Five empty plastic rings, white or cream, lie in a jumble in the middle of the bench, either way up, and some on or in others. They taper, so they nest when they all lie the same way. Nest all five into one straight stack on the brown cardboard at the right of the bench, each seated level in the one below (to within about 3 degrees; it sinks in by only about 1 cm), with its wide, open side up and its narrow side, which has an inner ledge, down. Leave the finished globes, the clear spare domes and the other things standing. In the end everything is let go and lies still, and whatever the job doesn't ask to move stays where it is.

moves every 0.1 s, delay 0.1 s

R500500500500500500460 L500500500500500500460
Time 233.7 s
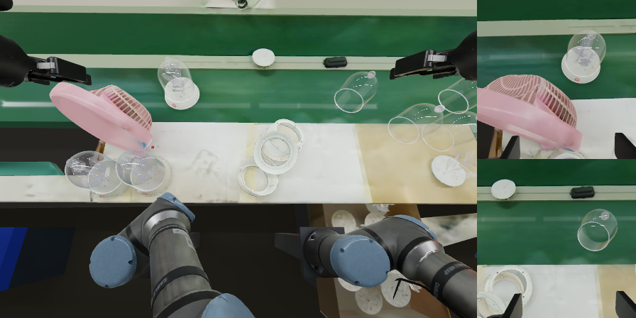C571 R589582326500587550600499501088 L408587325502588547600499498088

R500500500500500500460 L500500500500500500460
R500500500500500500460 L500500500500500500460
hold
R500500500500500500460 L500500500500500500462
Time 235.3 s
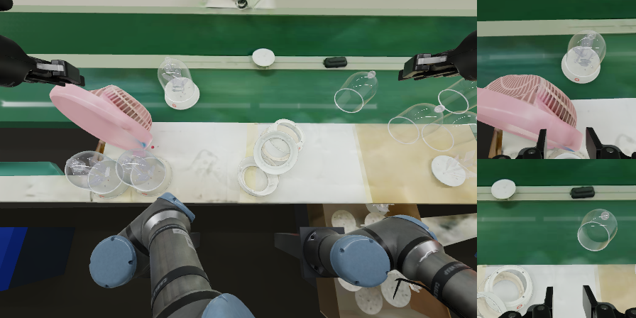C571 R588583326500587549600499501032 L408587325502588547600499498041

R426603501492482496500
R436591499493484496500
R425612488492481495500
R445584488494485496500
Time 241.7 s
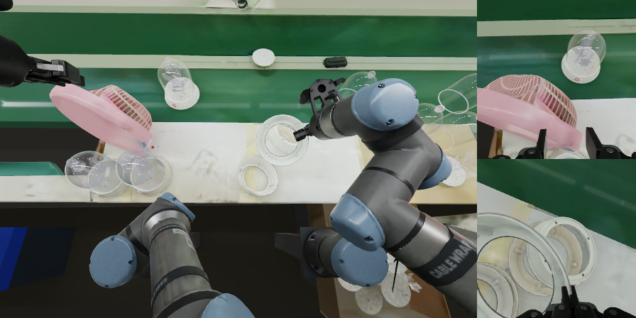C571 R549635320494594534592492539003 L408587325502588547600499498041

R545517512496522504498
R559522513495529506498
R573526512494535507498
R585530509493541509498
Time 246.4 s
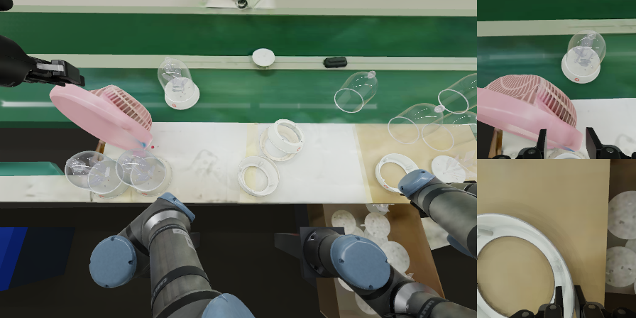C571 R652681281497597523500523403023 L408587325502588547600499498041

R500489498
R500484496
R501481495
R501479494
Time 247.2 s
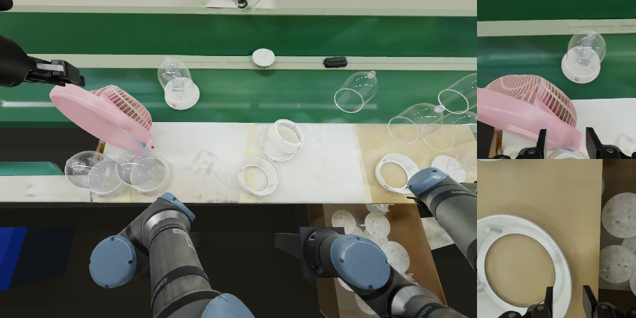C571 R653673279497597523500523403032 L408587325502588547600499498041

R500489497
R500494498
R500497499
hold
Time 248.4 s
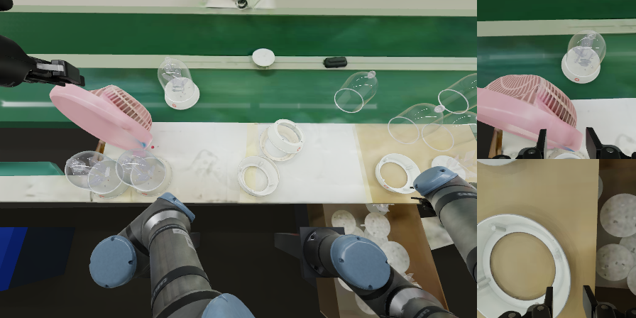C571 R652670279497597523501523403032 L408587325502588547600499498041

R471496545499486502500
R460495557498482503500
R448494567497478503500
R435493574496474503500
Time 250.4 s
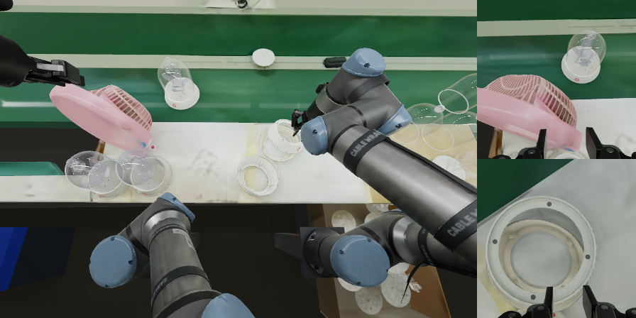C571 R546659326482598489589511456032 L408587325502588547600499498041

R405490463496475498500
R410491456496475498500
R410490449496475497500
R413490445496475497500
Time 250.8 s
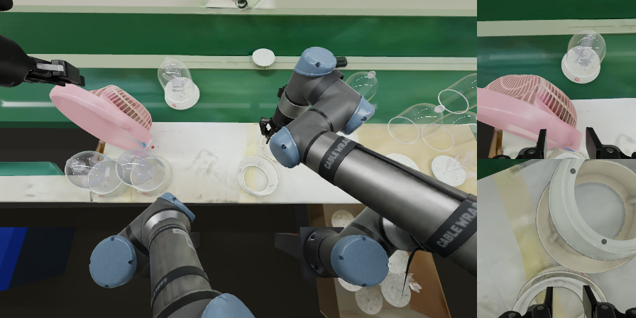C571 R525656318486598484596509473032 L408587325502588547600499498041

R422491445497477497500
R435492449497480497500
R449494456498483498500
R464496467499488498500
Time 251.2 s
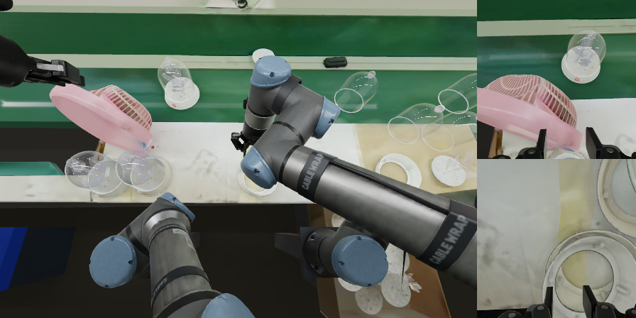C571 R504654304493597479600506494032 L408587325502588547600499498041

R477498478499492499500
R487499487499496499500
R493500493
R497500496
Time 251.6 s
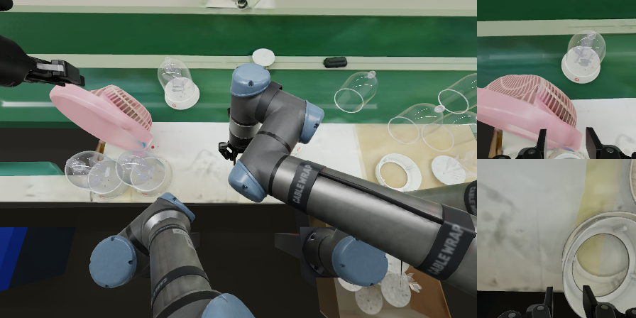C571 R499653299495597478600505500032 L408587325502588547600499498041

R498501498
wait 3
R499511497501498501500
R498533488502493502500
R499554479503488503500
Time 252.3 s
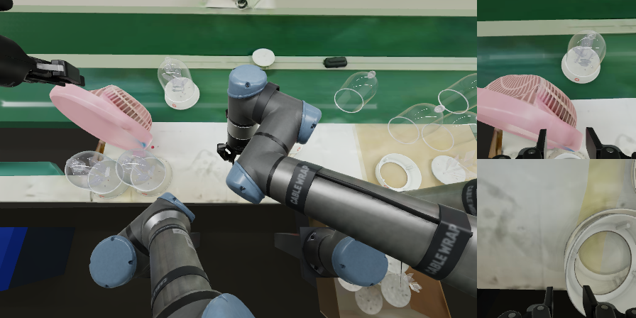C571 R498654298495597477600505501032 L408587325502588547600499498041

R500559477503487503500
R501547481503489503500
R502532487502493502500
R502517493501496501500
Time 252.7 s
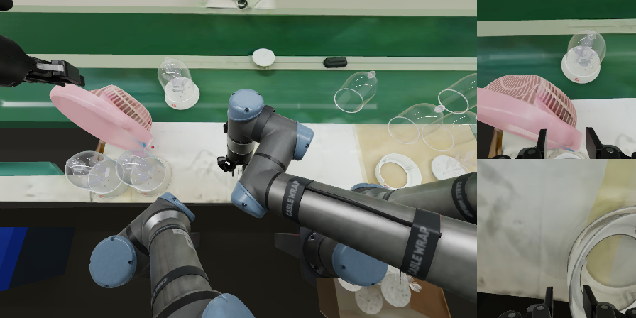C571 R498667293495598479599507511032 L408587325502588547600499498041

R502509497
R501504499
R501502500
hold
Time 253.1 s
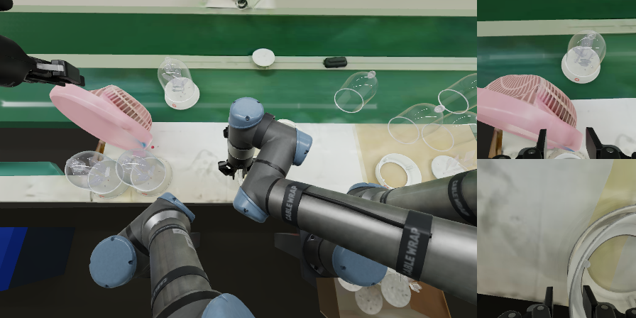C571 R498669292495598479599508512032 L408587325502588547600499498041

hold
hold
hold
R500499500500500500469
R500499500500500500469
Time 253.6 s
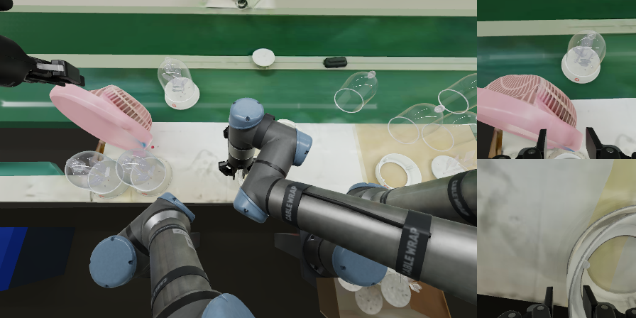C571 R498669292495598479599508513032 L408587325502588547600499498041

R500499500500500500469
hold
R500499500500500500482
hold
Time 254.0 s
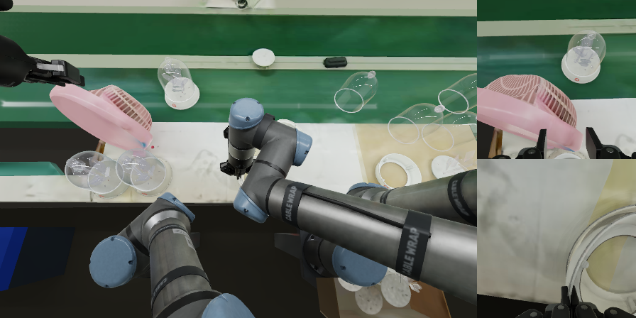C571 R498669292495598479599507513003 L408587325502588547600499498041

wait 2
R499492500
R499477500
R500469500
R500473500
R500480500
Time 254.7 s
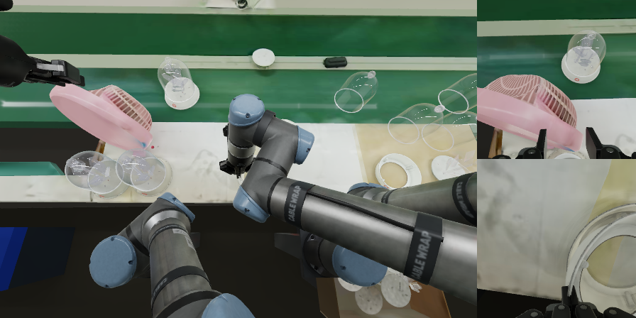C571 R498664292495598479599508513003 L408587325502588547600499498041

R500489500
R500495500
R500498500
hold
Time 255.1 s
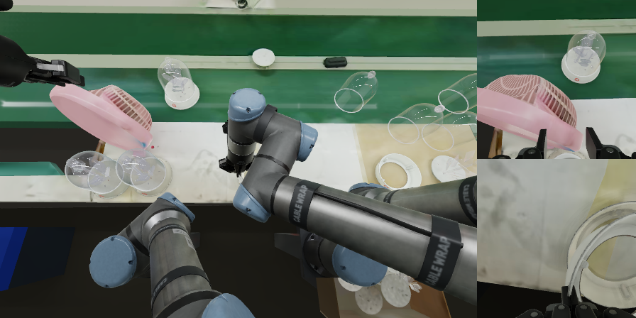C571 R498661292495598479599508513003 L408587325502588547600499498041

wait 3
R500488500
R500463500
R500451500
R500456500
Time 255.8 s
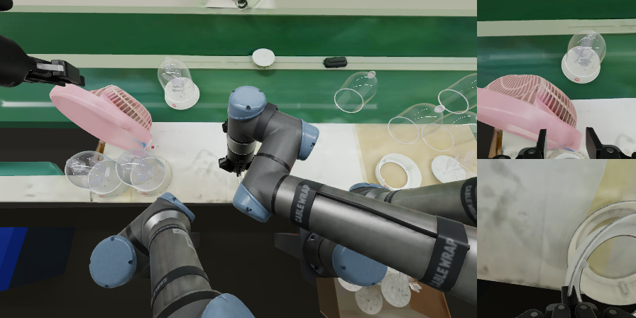C571 R498658292495598479599508513003 L408587325502588547600499498041

R501468500
R501482499
R501491500
R500496500
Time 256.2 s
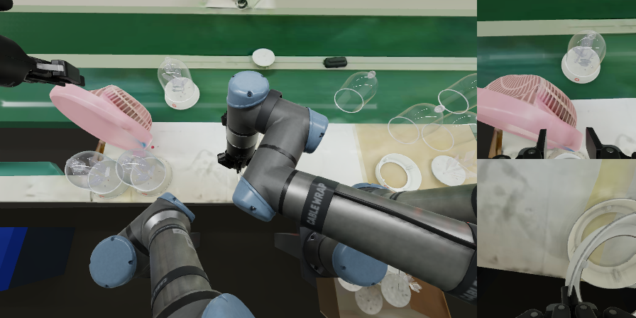C571 R498649292495598479599508513003 L408587325502588547600499498041

hold
R500503500
R500504500
R500504500
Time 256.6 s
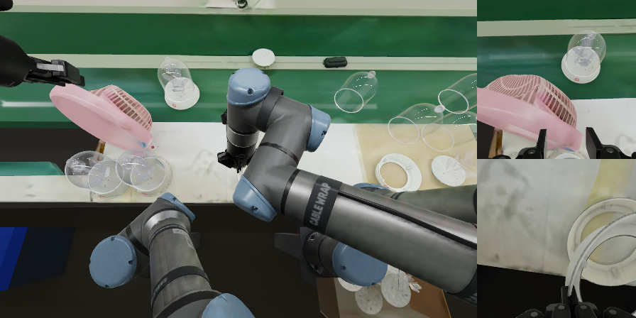C571 R498648292495598479599508513003 L408587325502588547600499498041

R500504500
R500503500
hold
hold
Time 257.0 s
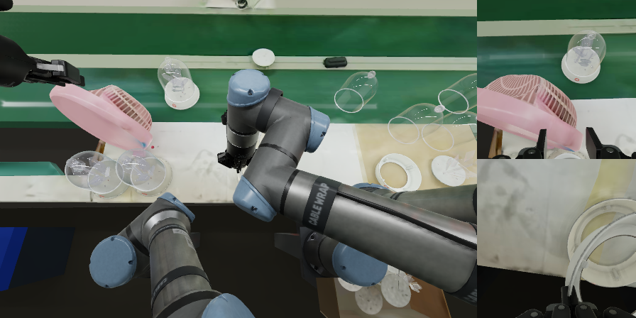C571 R498649292495598479599508513003 L408587325502588547600499498041

hold
R504499505500505500498
R515499518500516499498
R531499536499532498498
R551498554498549496498
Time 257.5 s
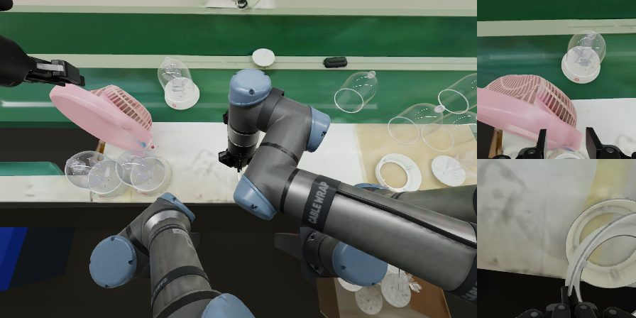C571 R500649295494598479600507506003 L408587325502588547600499498041

R569498567497564495498
R584497571496573495498
R590497568495575495498
R586498558495569496498
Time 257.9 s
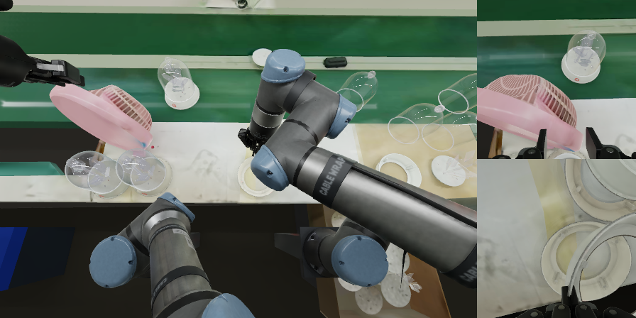C571 R517649311488598482589502454003 L408587325502588547600499498041

R571498543496554497498
R549499528497537498498
R529499516498522499498
R515499508499511499498
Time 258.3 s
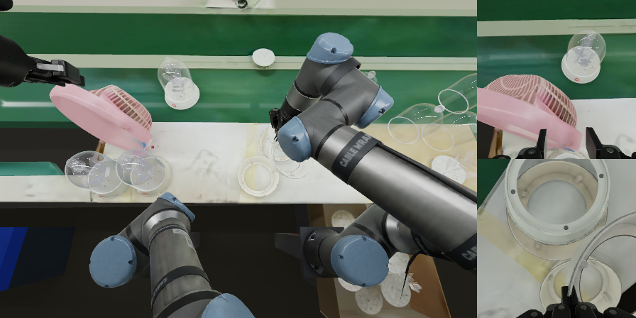C571 R533648321483597485562499422003 L408587325502588547600499498041

R507499503500505500498
R503499501
hold
hold
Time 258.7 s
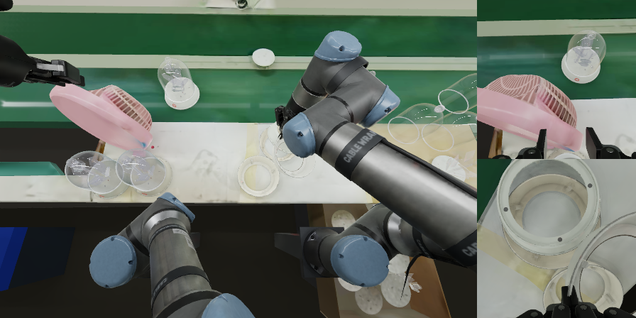C571 R534648321483597485559498419003 L408587325502588547600499498041

R502499501500502500498
R508500504500506499498
R517502508499513499498
R529504513498521499498
R543506517497530498498
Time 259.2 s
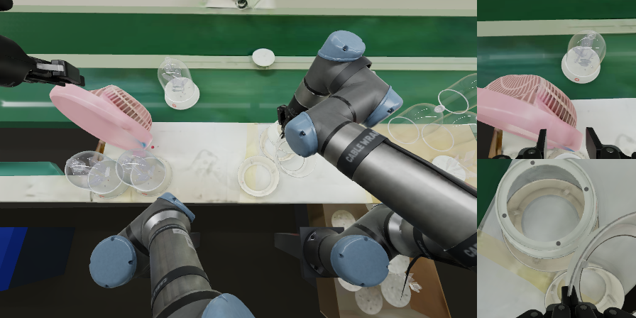C571 R537648323482597487553498415003 L408587325502588547600499498041

R557509520496539498498
R570511521495547498498
R583512520494555498498
R594514518493562499498
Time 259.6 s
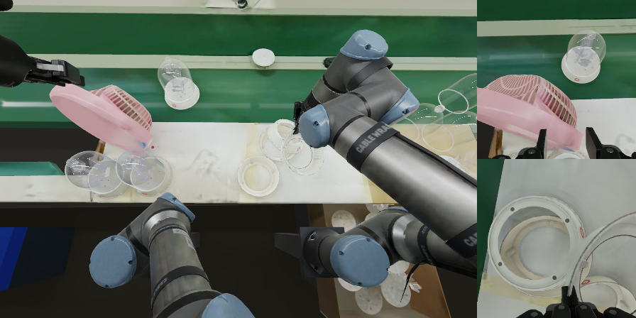C571 R551650328480597490521494402003 L408587325502588547600499498041

R604515513493568499498
R613516507492573500498
R620516498491576500498
R624517489491579501498
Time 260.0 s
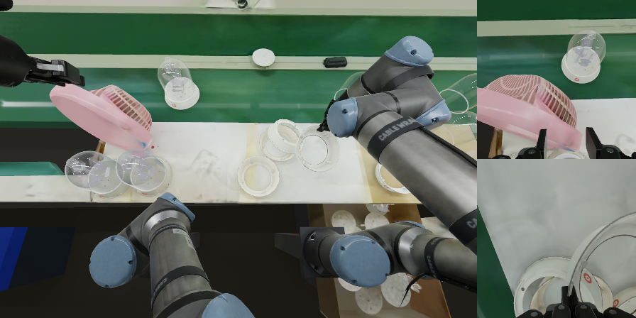C571 R577654331477597497465489407003 L408587325502588547600499498041

R627517479490582502498
R627517468490583503498
R596513472493564503498
R593513464493563503498
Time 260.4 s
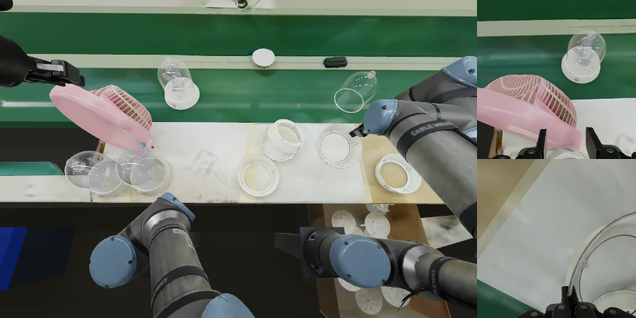C571 R607657326476597506415482451003 L408587325502588547600499498041

R591513457493564504498
R595514447493568505498
R596515439493572506498
R592515432493572507498
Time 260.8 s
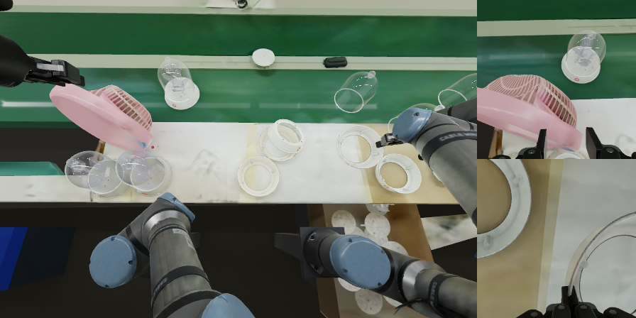C571 R629660316478597513403478502003 L408587325502588547600499498041

R584514429494570507498
R575513429495565507498
R564512431496559506498
R554510437496552506498
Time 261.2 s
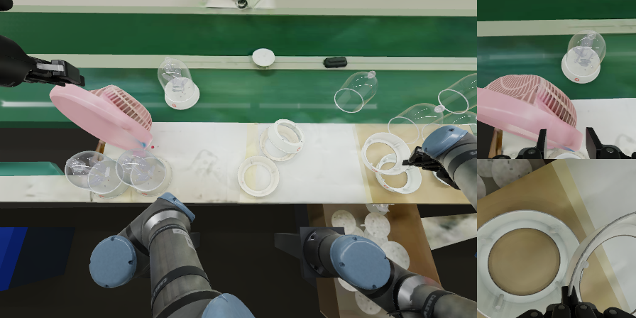C571 R647663301482596519417474550003 L408587325502588547600499498041

R543509444497544505498
R532507455498535505498
R522506467499525504498
R513504479499516502498
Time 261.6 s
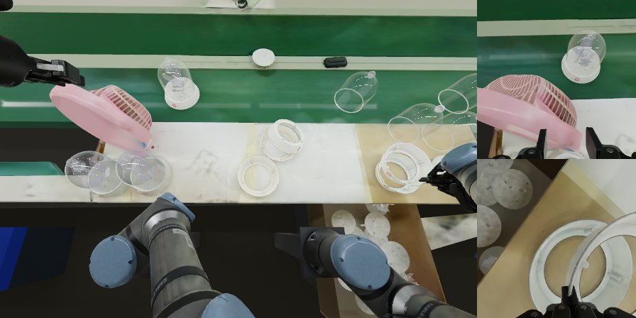C571 R659665287486596523444473578003 L408587325502588547600499498041

R507503488499509501498
R503502494500504501498
R502501497
hold
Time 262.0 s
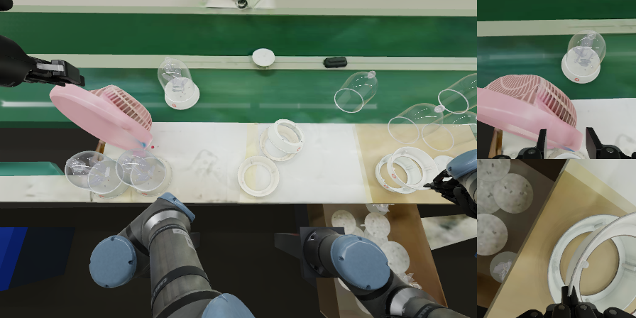C571 R661665283487596524453473584003 L408587325502588547600499498041

hold
hold
hold
R500511501
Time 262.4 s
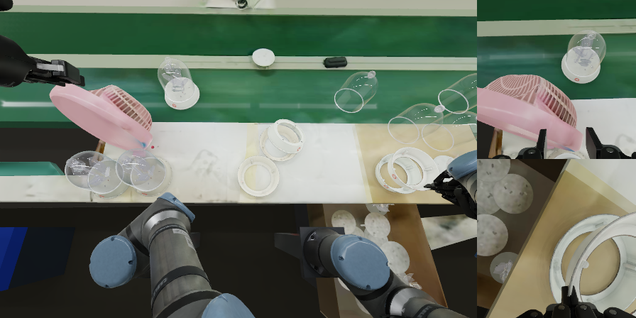C571 R661666283487596525453472584003 L408587325502588547600499498041

R501529501
R501538501501501500498
R500535500
R500525500
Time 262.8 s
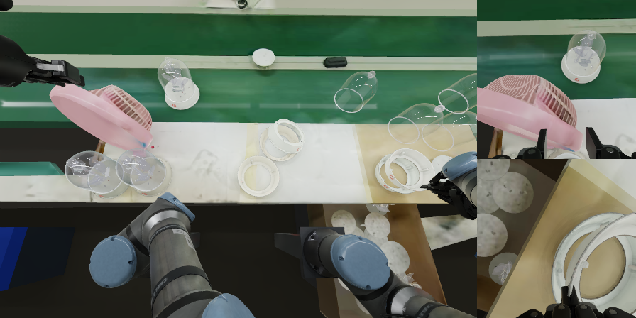C571 R662671283487596525453472584003 L408587325502588547600499498041

R500514499
R500507499
R499503499
R499502500
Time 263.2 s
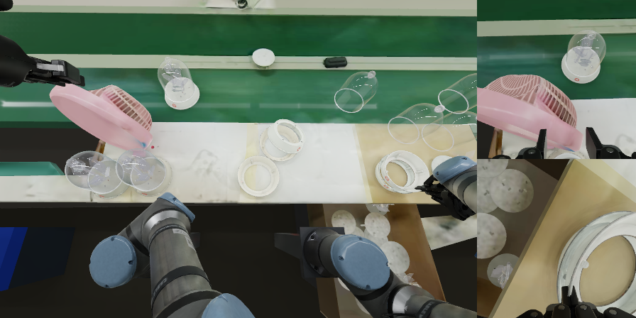C571 R662675283487596525454471584003 L408587325502588547600499498041

hold
R500500500500500500529
R500500500500500500529
R500499500500500500529
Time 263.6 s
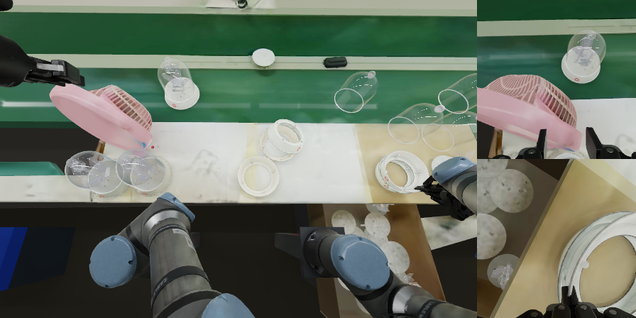C571 R662676283487596526454471584003 L408587325502588547600499498041

R500499500500500500529
R501494499500500500517
R501489497
R502483496
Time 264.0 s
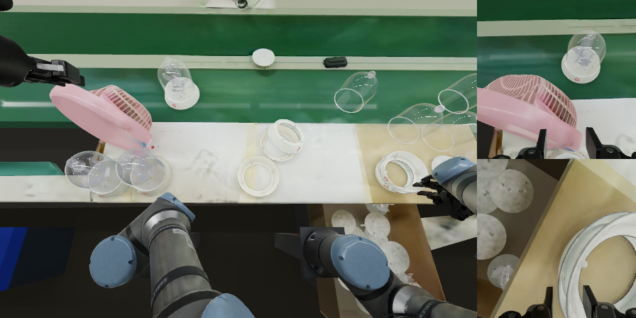C571 R661675283487596525454471584032 L408587325502588547600499498041

R504479495
R504478494
R504477494
R504477494
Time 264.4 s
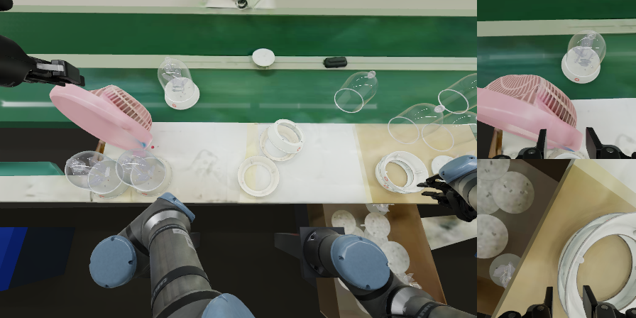C571 R662671282487596525454471584032 L408587325502588547600499498041

R504476494
R503482496
R502487497
R501492498
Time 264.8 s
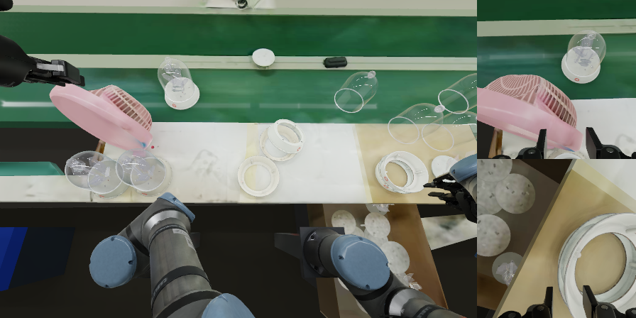C571 R663666280487596525454471584032 L408587325502588547600499498041

R501495499
R501497500
R501498500
hold
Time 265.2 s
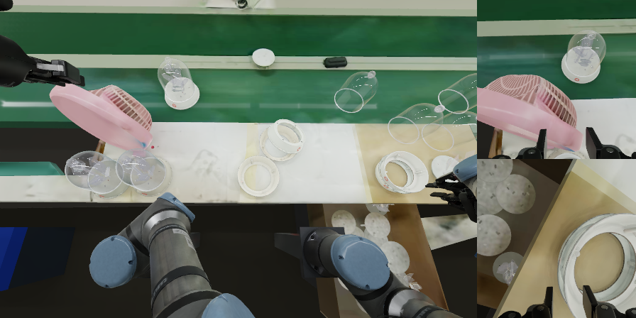C571 R663665280487596525454471584032 L408587325502588547600499498041

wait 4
R499500502500498500500
R496500508500495500500
R491500518499489499500
R483500531499482499500
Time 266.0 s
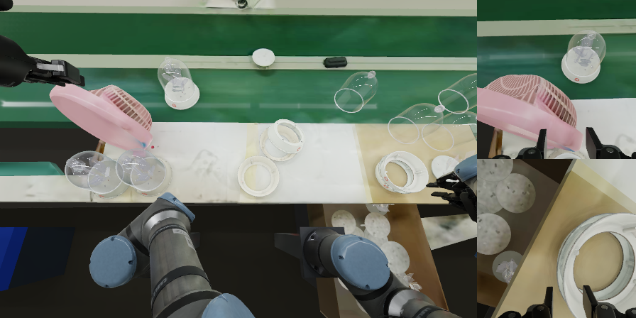C571 R663664281486596525452471583032 L408587325502588547600499498041

R475500543499474498500
R465500555498466497500
R455500565498458497500
R443499574498451496500
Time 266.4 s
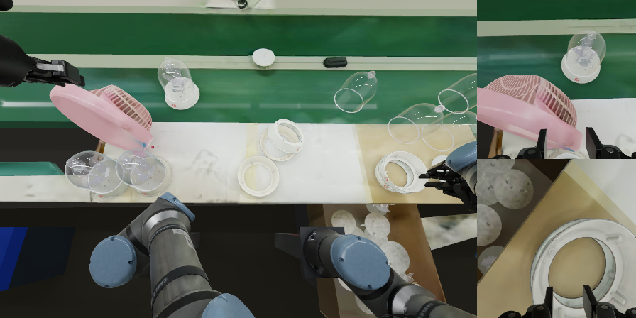C571 R656664292483596521434473570032 L408587325502588547600499498041

R431499579498445496500
R418498583498439496500
R405497583498434496500
R392497581498430497500
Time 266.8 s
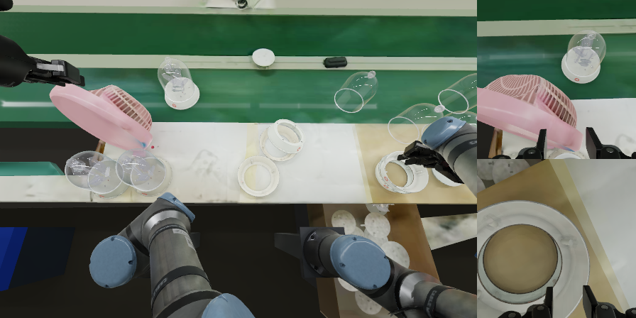C571 R643664309479597512411476539032 L408587325502588547600499498041

R414498560499445498500
R405497555499443498500
R394497550499440498500
R377496548499432498500
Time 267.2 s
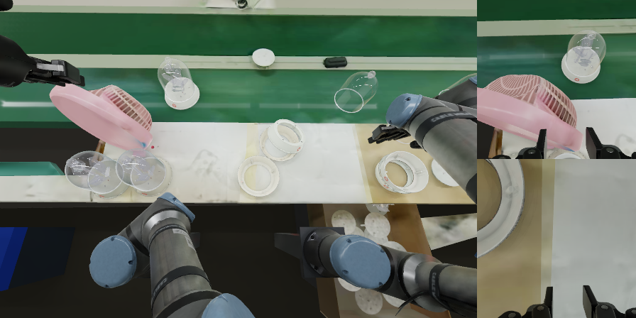C571 R617662327478598499404479484032 L408587325502588547600499498041

R399497536499445498500
R389496529499441498500
R381496521499438498500
R367495513498432499500
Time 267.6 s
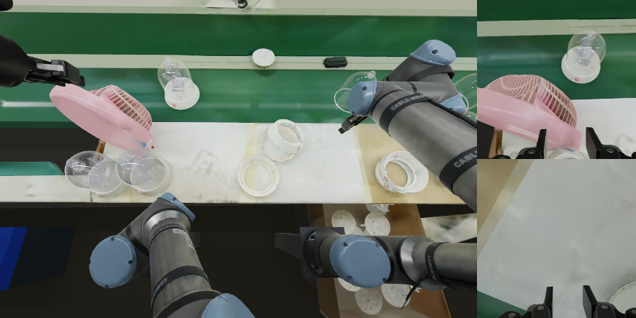C571 R593661336483598489420480444032 L408587325502588547600499498041

R392496507498445499500
R386495499498443499500
R384495490498441499500
R375494480498437499500
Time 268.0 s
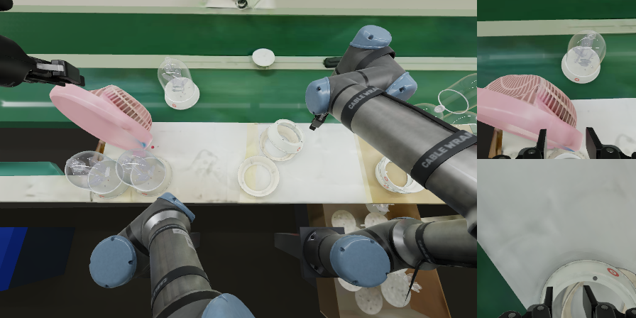C571 R562660339492598481462479410032 L408587325502588547600499498041

R401496481498449499500
R400496474497448499500
R403495467497449499500
R401495460497447499500
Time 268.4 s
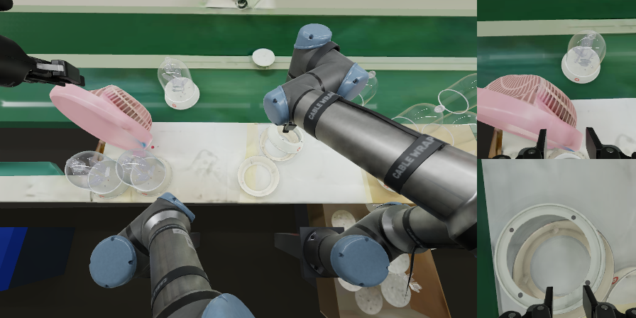C571 R536658334502597478505478403032 L408587325502588547600499498041

R402495454497446499500
R409495452497449499500
R420495453497454499500
R433496457497461499500
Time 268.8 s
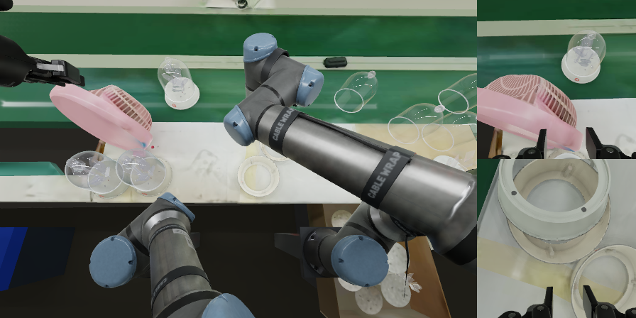C571 R513657323512597479546475415032 L408587325502588547600499498041

R448497463497469499500
R463498472498477499500
R477499482499485499500
R487500490499492499500
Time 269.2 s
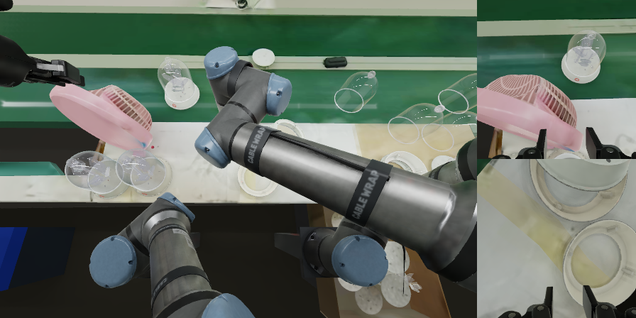C571 R501656315518596480565473429032 L408587325502588547600499498041

R494501495500496499500
R497501498
R499501499
hold
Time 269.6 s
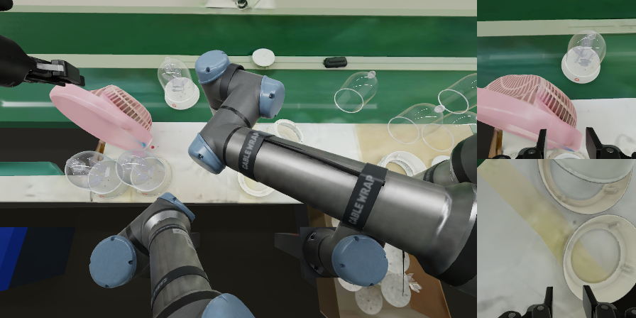C571 R499656314519596481567473431032 L408587325502588547600499498041

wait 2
R501509499
R503529496
R507554492500500501500
R513575487
R518583484
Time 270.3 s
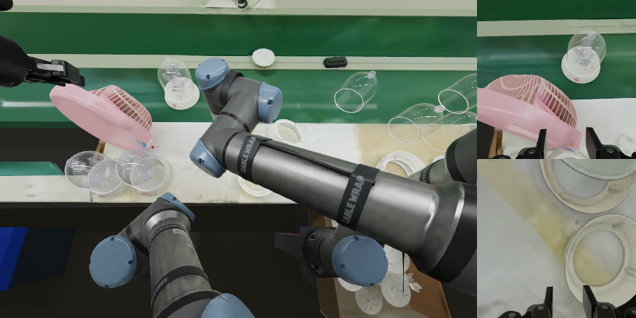C571 R500664313519596481568473431032 L408587325502588547600499498041

R518573484
R514552488
R510531492
R505516495
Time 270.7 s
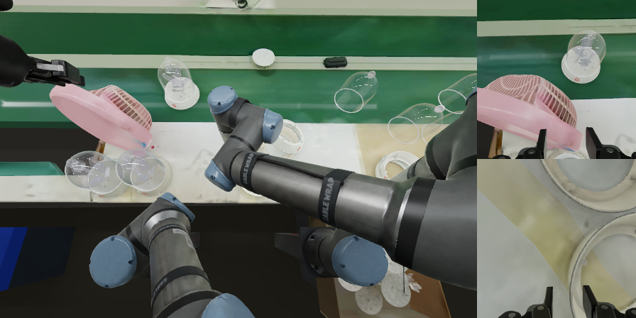C571 R503679310519596481568473432032 L408587325502588547600499498041

R503508497
R501504498
R501502499
hold
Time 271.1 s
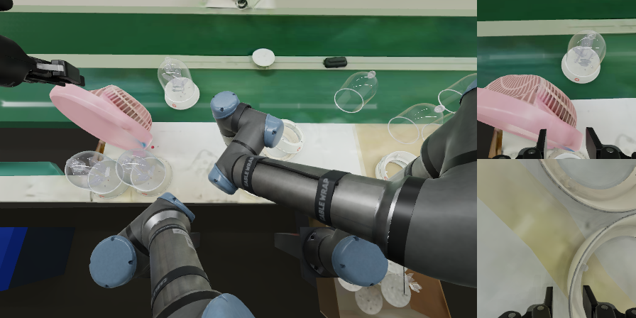C571 R504682309519596481568473432032 L408587325502588547600499498041

hold
hold
hold
R500499500500500501469
